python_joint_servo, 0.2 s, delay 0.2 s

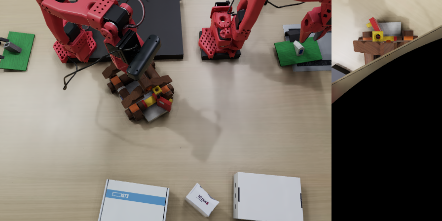R joints -58 -4 -1 90 65, 104 -18 112, 5 6 -100, 50 -86 -2, 19. L joints -87 7 6 76 12, 8 403 62, 0 0 -100, 13 -99 0, 31. Camera 408 37 641, -36 1 -93, 4 100 -1
right.servo_j([-1.018, -0.071, -0.015, 1.573, 1.126])
right.gripper.move(0.019)
left.servo_j([-1.527, 0.121, 0.112, 1.326, 0.216])
left.gripper.move(0.031)

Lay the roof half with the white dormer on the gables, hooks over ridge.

right.gripper.move(0.005)
left.servo_j([-1.533, 0.133, 0.099, 1.338, 0.217])
